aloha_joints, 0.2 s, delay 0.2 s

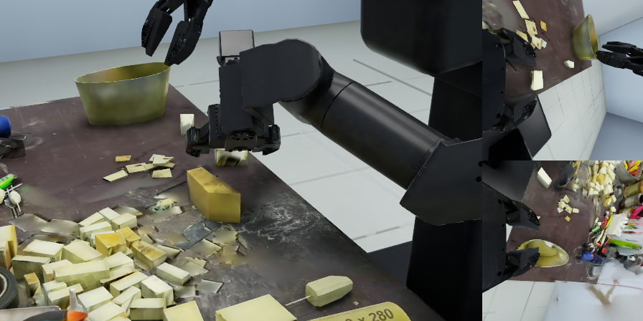R joints 67 -43 -73 -156 -73 70 0, 238 -395 130, 51 5 -86, 32 -94 13, 45. L joints -18 20 -59 -120 -15 42 -64, 201 -161 26, -26 -72 -64, -94 34 -1, 71. Camera 598 722 468, -39 -82 -43, -90 43 0
[-0.310, 0.355, -1.033, -2.092, -0.261, 0.741, -1.121, 0.86, 1.163, -0.743, -1.267, -2.723, -1.278, 1.226, 0.003, 0.55]

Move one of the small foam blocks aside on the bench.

[-0.308, 0.354, -1.038, -2.082, -0.262, 0.733, -1.115, 0.36, 1.181, -0.719, -1.262, -2.722, -1.257, 1.200, 0.011, 0.54]
